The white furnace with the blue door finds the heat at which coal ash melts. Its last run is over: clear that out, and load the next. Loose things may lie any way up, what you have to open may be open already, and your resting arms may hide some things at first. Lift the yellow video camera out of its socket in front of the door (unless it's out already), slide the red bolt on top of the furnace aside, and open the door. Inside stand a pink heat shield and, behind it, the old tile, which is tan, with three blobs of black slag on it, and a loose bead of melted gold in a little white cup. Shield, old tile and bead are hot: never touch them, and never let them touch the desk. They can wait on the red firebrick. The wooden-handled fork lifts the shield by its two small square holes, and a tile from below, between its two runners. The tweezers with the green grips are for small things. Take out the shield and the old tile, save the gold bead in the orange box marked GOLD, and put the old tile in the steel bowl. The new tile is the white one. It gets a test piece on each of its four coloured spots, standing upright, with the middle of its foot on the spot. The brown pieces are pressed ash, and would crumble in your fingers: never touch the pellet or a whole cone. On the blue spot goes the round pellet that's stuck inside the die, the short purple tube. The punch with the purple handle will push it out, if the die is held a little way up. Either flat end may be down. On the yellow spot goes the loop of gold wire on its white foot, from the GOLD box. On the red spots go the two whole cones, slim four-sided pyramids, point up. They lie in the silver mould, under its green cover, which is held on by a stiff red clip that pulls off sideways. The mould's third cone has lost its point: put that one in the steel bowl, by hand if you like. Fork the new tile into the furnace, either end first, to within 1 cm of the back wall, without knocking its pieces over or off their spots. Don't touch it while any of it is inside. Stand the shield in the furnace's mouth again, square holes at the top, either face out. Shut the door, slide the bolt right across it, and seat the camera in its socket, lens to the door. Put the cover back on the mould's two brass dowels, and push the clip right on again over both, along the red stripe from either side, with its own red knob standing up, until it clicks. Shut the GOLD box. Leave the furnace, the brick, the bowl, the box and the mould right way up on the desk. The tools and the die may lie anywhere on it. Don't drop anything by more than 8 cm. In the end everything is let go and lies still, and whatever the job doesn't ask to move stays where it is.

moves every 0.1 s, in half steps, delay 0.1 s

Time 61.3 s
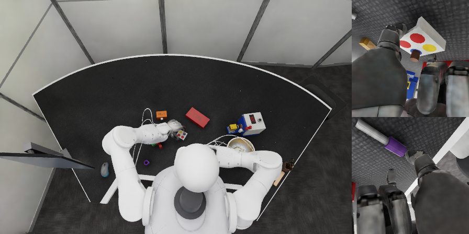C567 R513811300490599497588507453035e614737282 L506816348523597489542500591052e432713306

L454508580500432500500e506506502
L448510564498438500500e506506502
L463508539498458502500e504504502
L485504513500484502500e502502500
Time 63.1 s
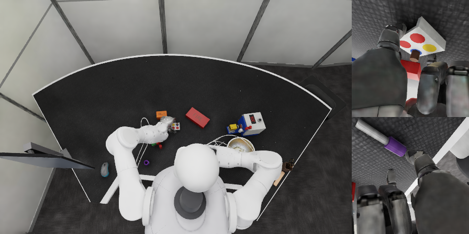C567 R513811300490599497588507453035e614737282 L496822363525597501495500600052e435717306

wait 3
L500502500
L500504500
L500504500
hold
hold
L500502500500500500524
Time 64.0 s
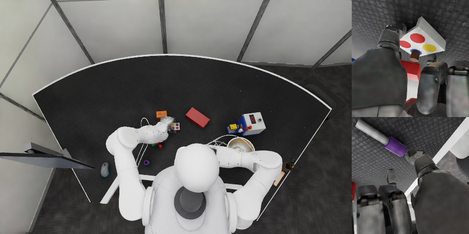C567 R513811300490599497588507453035e614737282 L496823363525597501495500600052e435718306

L500502500500500500524
L502500498500500500513
L500500500
hold
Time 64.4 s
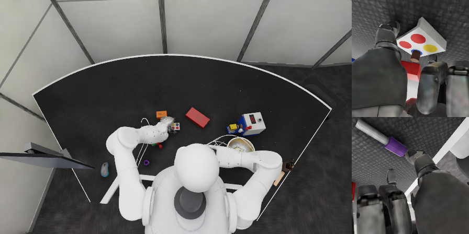C567 R513811300490599497588507453035e614737282 L496823363525597501495500600069e435718306

hold
hold
L498488498
L494476498
L490472503
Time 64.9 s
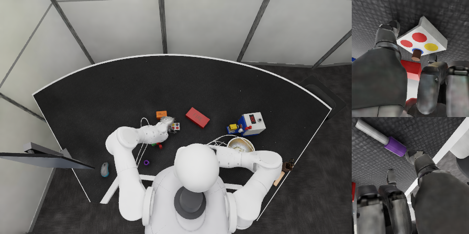C567 R513811300490599497588507453035e614737282 L496822362525597501495500600069e435716306

L490472503e498470500
L492472503e500468500
L496470502
L496484502
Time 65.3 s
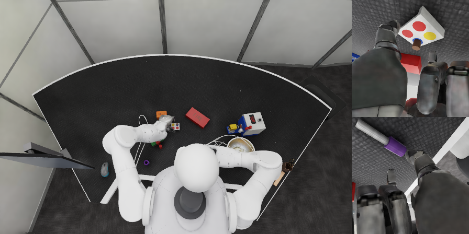C567 R513811300490599497588507453035e614737282 L494816363525597501495500600069e433711306

L496496502
hold
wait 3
L498500502502504502500e500498500
L496498502509516509500e504494502
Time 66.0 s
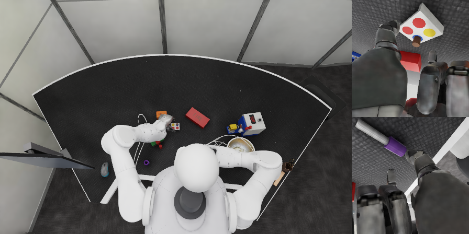C567 R513811300490599497588507453035e614737282 L493815363524597501495500600069e433709306

L490496505516530521500e510486503
L486496507520542529500e514480505
L481494509523550534500e516478505
L477494510525552538500e516476503
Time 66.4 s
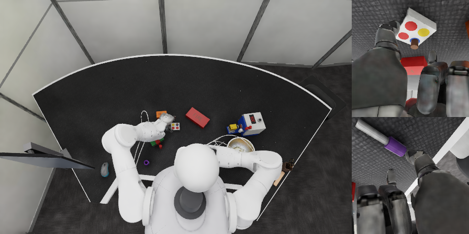C567 R513811300490599497588507453035e614737282 L491814364509599509521489597069e435706306

L475494510523550538500e516476503
L475492510518544533500e514478503
L479492510516534527500e512482501
L486496507509520517500e506490502
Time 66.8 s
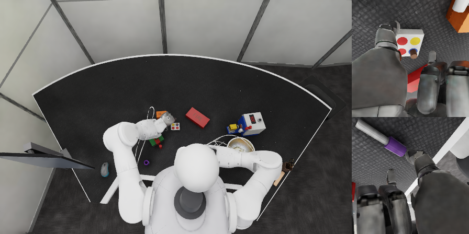C567 R513811300490599497588507453035e614737282 L485813366489596525556485581069e438702307

L494500502502508506500e502498500
hold
hold
hold
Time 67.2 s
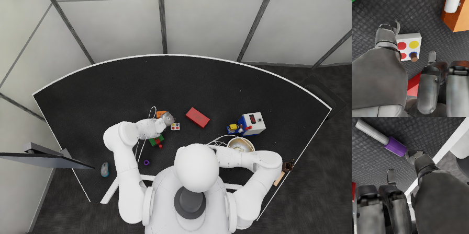C567 R513811300490599497588507453035e614737282 L484812367486595528561486578069e438701307

hold
L498500500502504504500e502498500
L494500502507512510500e506496502
L488500505511520517500e512492503
L482500507516530523500e516490503
L481498509518536529500e520488503
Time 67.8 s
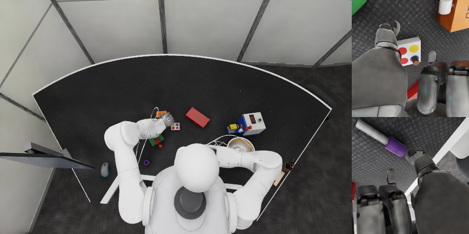C567 R513811300490599497588507453035e614737282 L482813367481591536571488569069e440700307

L481494509520540531500e522486502
L481492509520542531500e522484502
L481492509518542531500e522486502
L484492507516540529500e520486501
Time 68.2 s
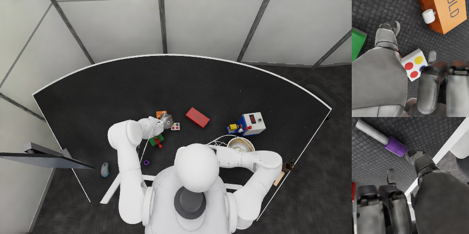C567 R513811300490599497588507453035e614737282 L477811369475580555590498543069e444697308

L486492507514536523500e518488501
L490494505509526517500e514492501
L494496502507516512500e508494499
L498498502502506504500e504498500
